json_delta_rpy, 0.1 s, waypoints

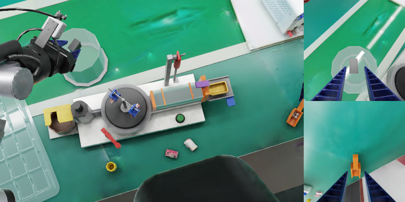R 239 -486 53, -21 25 -95, -78 -63 0, 38. L 555 119 173, 45 -53 -72, -77 -64 -1, 42. Camera 138 21 1119, 22 -7 -97, -29 -96 0

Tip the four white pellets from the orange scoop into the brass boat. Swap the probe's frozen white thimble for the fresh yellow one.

{"right": {"position": {"x": 0.1, "y": -0.7, "z": 0.2}, "rotation": {"roll": 0.1, "pitch": 0.1, "yaw": 0.0}, "grip": 0.37}, "left": {"position": {"x": -7.1, "y": 3.9, "z": 20.8}, "rotation": {"roll": -1.0, "pitch": -0.4, "yaw": 0.8}}}
